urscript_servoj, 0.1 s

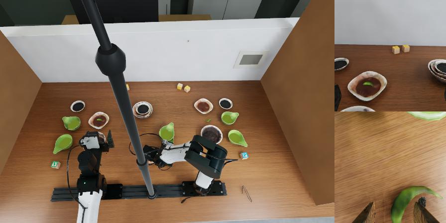R joints 63 92 36 -29 28 81, 180 -72 23, 45 -14 -88, -33 -94 -2, 28. L joints 2 0 1 -5 1 -1, 242 255 191, 100 3 -8, 3 -100 2, 101. Camera -175 -49 995, 55 -4 -83, -4 -100 2
servoj([1.0953, 1.6100, 0.6320, -0.4985, 0.4847, 1.4089]) # right
rq_move(183) # right
servoj([0.0413, -0.0002, 0.0222, -0.0924, 0.0235, -0.0248]) # left
rq_move(0) # left

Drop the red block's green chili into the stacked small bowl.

servoj([1.0958, 1.6473, 0.6175, -0.4752, 0.4873, 1.4092]) # right
rq_move(184) # right
